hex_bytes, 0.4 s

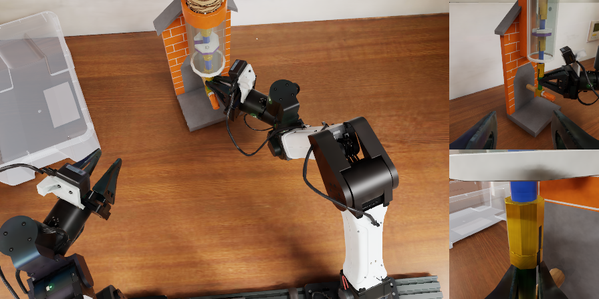R -27 749 465, -87 1 50, 50 1 87, 13. L -207 623 226, 45 3 89, 89 0 -45, 40. Camera 893, 0 93 37, 100 0 0

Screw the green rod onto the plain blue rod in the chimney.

8007ED8029B47F8808FFF8008008008008008009A4
